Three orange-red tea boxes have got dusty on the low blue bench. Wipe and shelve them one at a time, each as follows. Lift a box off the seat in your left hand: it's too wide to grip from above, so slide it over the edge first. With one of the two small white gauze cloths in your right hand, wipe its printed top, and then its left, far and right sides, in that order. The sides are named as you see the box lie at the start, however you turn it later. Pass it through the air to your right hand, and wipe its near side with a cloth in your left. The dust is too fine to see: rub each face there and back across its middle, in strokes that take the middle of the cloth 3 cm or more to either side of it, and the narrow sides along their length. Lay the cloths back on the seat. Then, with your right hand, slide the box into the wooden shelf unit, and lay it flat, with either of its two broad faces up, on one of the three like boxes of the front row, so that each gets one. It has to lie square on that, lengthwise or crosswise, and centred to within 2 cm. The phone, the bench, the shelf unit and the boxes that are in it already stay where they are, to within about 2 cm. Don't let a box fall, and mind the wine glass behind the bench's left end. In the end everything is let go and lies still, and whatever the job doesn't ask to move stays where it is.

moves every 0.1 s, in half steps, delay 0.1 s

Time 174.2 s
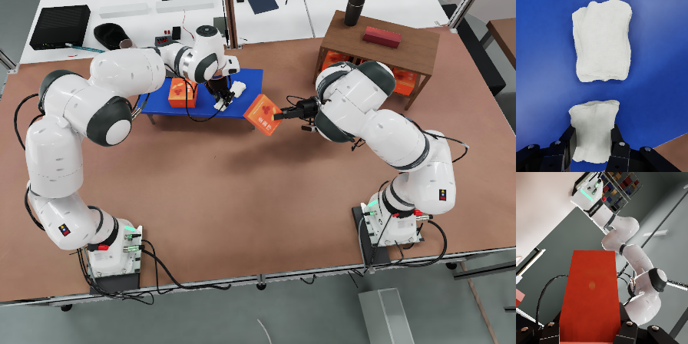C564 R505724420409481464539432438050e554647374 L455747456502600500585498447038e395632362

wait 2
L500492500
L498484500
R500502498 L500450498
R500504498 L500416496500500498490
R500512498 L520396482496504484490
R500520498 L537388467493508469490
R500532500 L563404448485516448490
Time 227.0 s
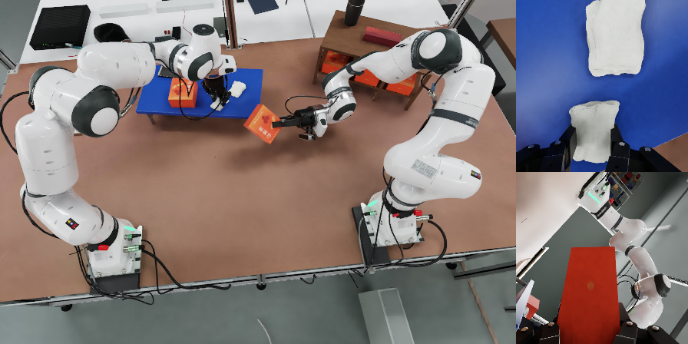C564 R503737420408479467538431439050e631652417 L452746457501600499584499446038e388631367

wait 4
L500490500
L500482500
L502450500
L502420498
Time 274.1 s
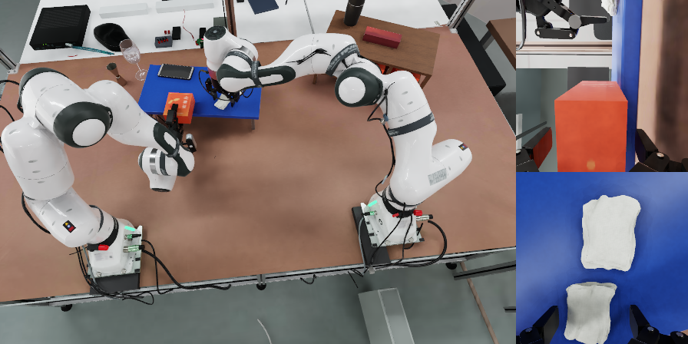C564 R457747457497600504591504459078e566660402 L411741446508500600500600500088e387625358

hold
R502498500500502500460 L500502502500500500460
R502498500500502500460 L500502502500500500460
R500498500500502500460 L500502502500500500460
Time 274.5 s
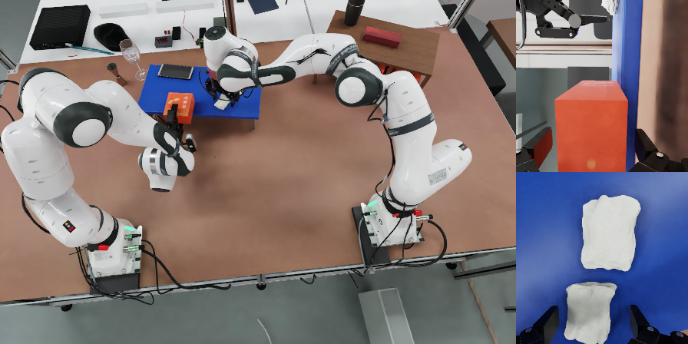C564 R457747457497600504591504459071e566660402 L411741446508500600500600500080e387625357

R500498500500502500460 L500502502500500500460
R502498500500502500460 L500502502500500500460
R502498500500502500461 L500502502500500500460
R502500500500502500462 L500502502500500500460
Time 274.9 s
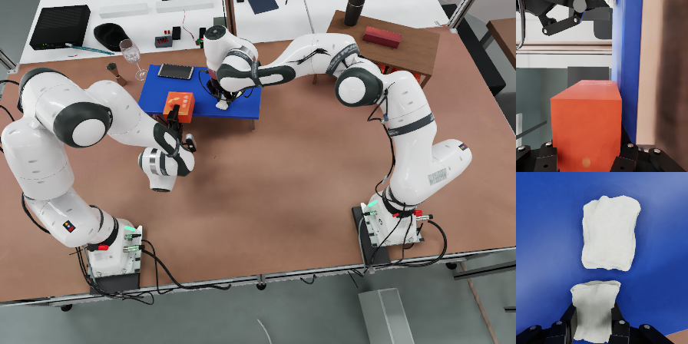C564 R457747457497600504591504459038e566660402 L411741446508500600500600500050e387625357

R502500500500502500462 L500502502500500500460
hold
hold
hold
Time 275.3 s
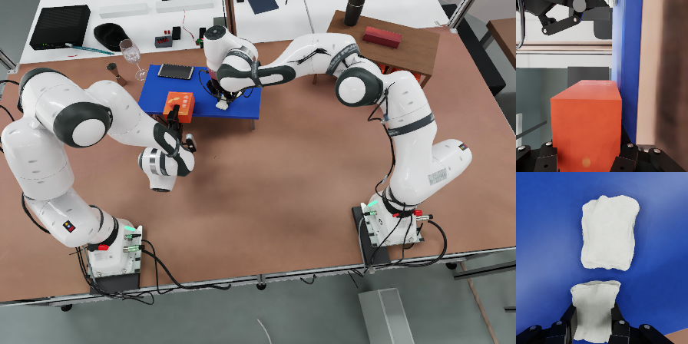C564 R457747457497600504591504458038e567660402 L411741446508500600500600500050e387625357

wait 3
R498492498 L502498500
R498486498 L502492496
R498454496 L511474487
R499426492498500502490 L520454476500502502490
R507396467493498511490 L555444453501510508490
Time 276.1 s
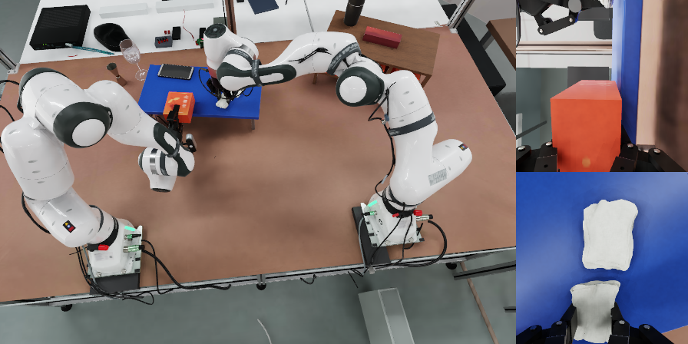C564 R457744457497600504591505458038e568658402 L412741446508500600500600500050e387624357

R511378443488498519490 L584436434503518514490
R524378414485496531490 L620440415504526522490
R534384395484496539490 L643446405505532529490
R543404383484494543490 L656454402507536531490
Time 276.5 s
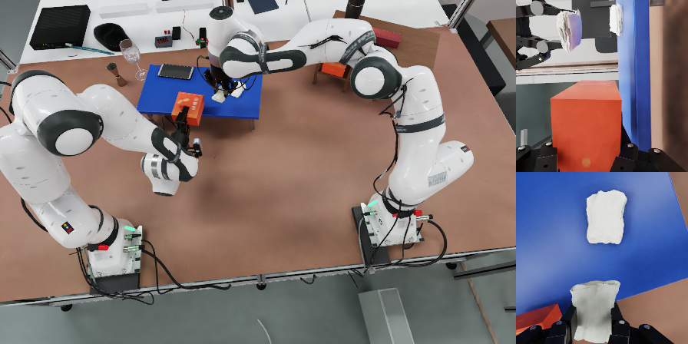C564 R456726449485599498589512456038e575646400 L425735438517499598493600502050e386621350

R549422378484494543490 L658458402507536533490
R545438380486494543490 L655462408507536533490
R537444383488496543490 L657462414507536531490
R525456408493496535490 L631464434508530525490
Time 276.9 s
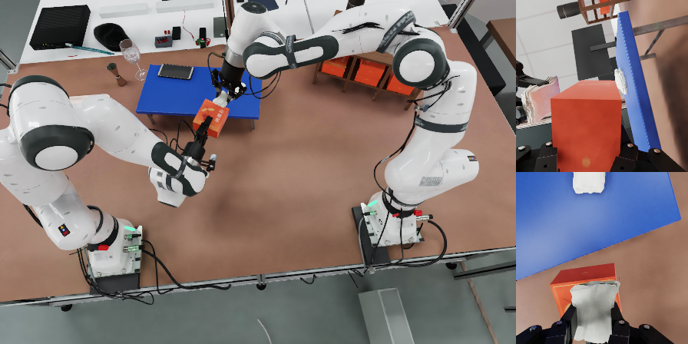C564 R461713431463592486585527454038e594630395 L449731422536500593478597508050e387618343

R516460433497496528490e567464472 L607468452506524521490
R503468468502498520490e539484488 L566476476505516513490
R489466491503496516490 L539482492503512508490
R477470506503498514490 L522486500502508504490
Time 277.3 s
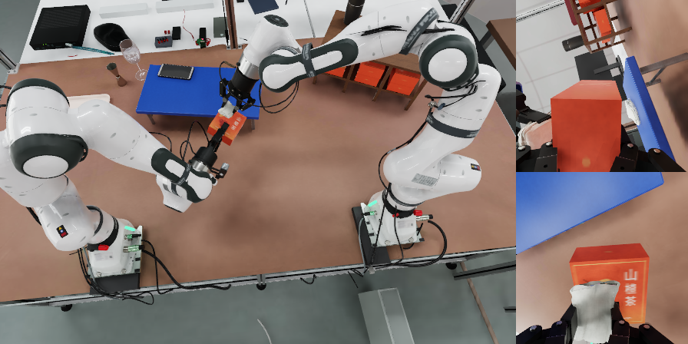C564 R466712419455587483582533453037e604623390 L463728414545502589470595513050e386617339

R471472511503496512490 L516486501502506504490
R465476513503496512490 L516486501502506502490
R461480514503496512490 L516484503502506502490
R456488518503496512490 L512486503
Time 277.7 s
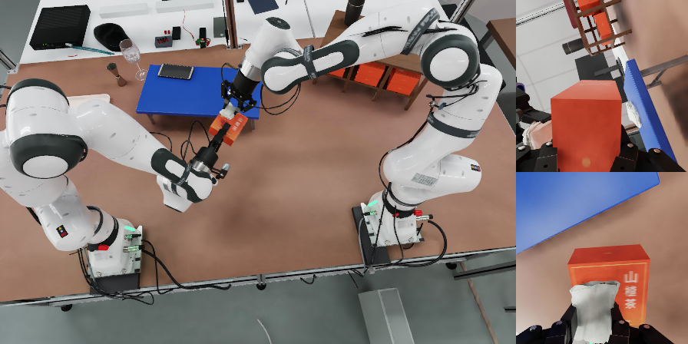C564 R467714419455587483582533452037e604623390 L464728414546502589469594514050e386617339

R450494517503496512490 L505490507
R448496517503496514490 L499494506
R448494517503494514490 L497498506
R452488516501494512490 L500498504
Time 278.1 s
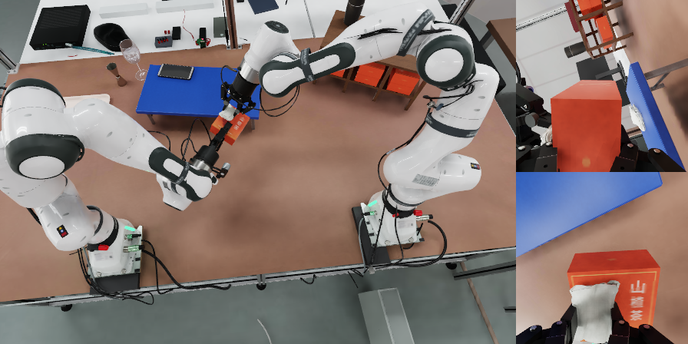C564 R466717420454587484581533452037e603624390 L465727414547503588469594514050e385617339

R455484512501494512490 L502494500
R457480512501494512490 L504490498
R459480510501494512490 L506490499
R459480510501494512490 L506490497
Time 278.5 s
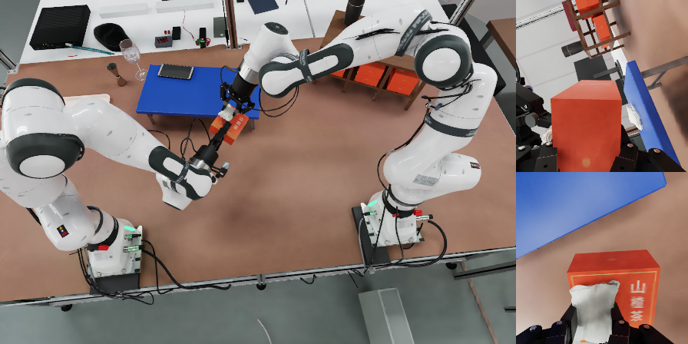C564 R465718420454587484581534452037e602624391 L465728415547504588468594513050e385617339

R459480510501494512490 L506490497
R461482508501494512490 L507492495
R463484507499494510490 L509494493
R463484505499494510490 L509494493
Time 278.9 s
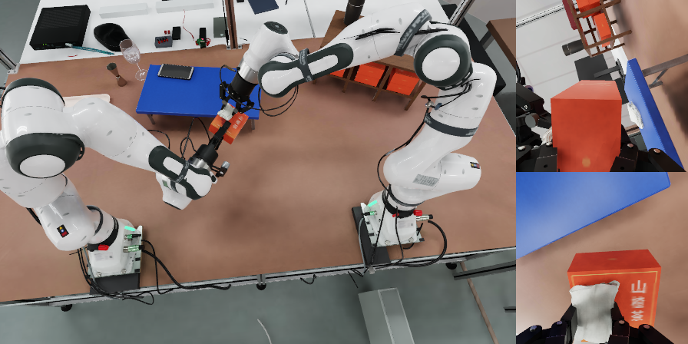C564 R465717421453587484581534452037e602625392 L464727415546503589468594513050e385617339

R463484505499494510490 L509494493
R465484505499494510490 L509494493
R465486505499494510490 L509494493
R467486505499494510490 L509494493
R459482512499494510490 L509494493
R450478517499494510490 L509494493
R435472530497494512490 L509496491
R426470539497494512490 L509496491
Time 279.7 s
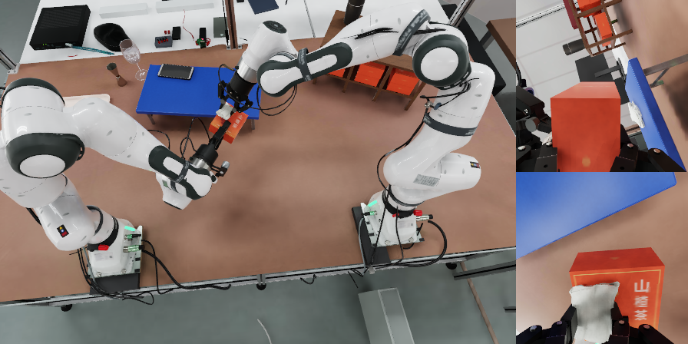C564 R462716422453587484581536453037e601625392 L464727415546503589468594514050e385617339

R436474536495494510490 L509498491
R451482528495494508490 L509500491
R483496510497494508490 L509500491
R508506499499496508490 L509500491
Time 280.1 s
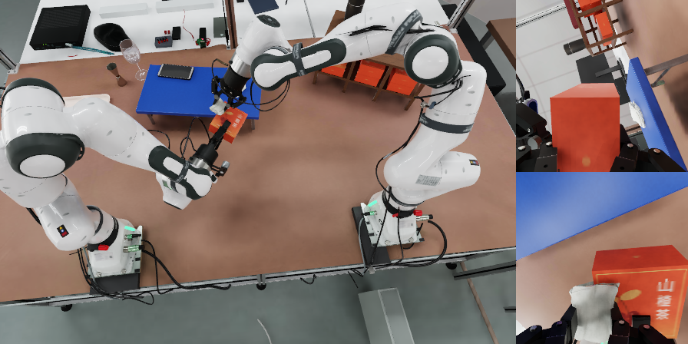C564 R457714424451586482580536453037e598628395 L464727415546502589469594514050e385617339

R538516483499496506490 L509500491
R565528468499496506490 L509498493
R586538458500496504490 L504498496
R603546449 L495494506
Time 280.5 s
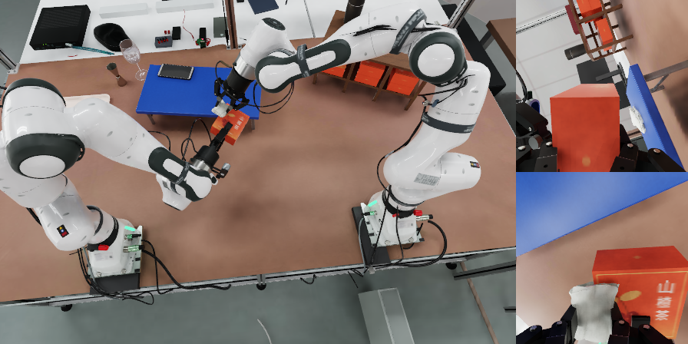C564 R460715422449584481579538453037e602627395 L466727413549503587469594514050e385617339

R615554446 L487492515502494498490
R622558443503498494490 L484492521502492498490
R609554450505498494490 L484492521502492498490
R592548456505498494490 L484492519502494498490
